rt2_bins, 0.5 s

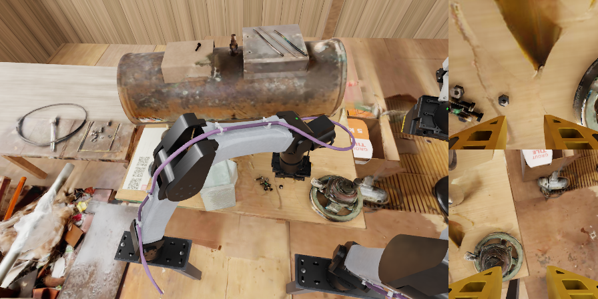R 254 -350 297, 43 -10 -90, -20 -98 1, 29. L 245 -124 64, 9 -13 -99, -10 -99 12, 24. Camera -90 -20 694, 54 14 -83, 14 -99 -7

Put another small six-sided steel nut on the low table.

0 128 128 128 128 128 128 176 128 128 122 128 129 128 191
